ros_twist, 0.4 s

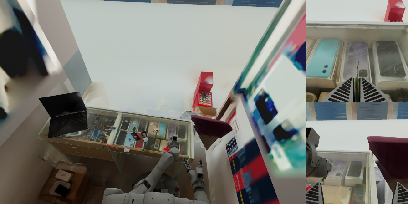R 359 -262 163, 93 -1 -36, -2 -100 -1, 119. L 594 -129 35, 76 -4 -65, -6 -100 0, 8. Camera -76 35 1283, 67 3 -74, 7 -100 2

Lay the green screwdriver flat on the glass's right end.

right_twist: {linear: {x: 0.000, y: 0.000, z: 0.000}, angular: {x: 0.00, y: 0.00, z: 0.00}}
right_gripper: {position: 0.119}
left_twist: {linear: {x: 0.003, y: 0.002, z: -0.025}, angular: {x: -0.02, y: 0.01, z: -0.01}}
left_gripper: {position: 0.032}
